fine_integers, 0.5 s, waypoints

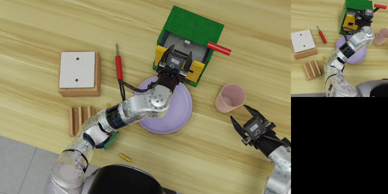R 301 -199 222, 61 65 -46, -79 49 -35, 39. L 416 -6 228, 97 -9 -21, 10 100 0, 46. Camera 73 -18 978, 25 8 -97, 31 -95 0
30053,-19915,22177,-11861,16861,2530,3915,41575,-649,22799,898,17797,-656,4557

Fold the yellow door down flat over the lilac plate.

19317,-22703,18769,-7494,18456,3320,4024,39699,-512,22636,927,18203,-744,3390
